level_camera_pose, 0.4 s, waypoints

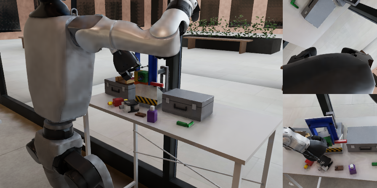R 162 -15 828, 33 80 51, -17 -48 86, 52, tips -27 55 130, -29 117 127, -56 47 56. L -52 213 1007, 24 51 82, 16 82 -56, 15, tips 10 67 124, 7 86 128, 44 34 51. Camera 381, 0 30 95, 100 0 0
R541496457533580551483452586052t500500500i500500500m500500500 L487553502524551582516582444015t500500500i500500500m500500500

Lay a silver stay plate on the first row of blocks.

R541496457533580551483452586058i500499500 L486553502516546588504588453000
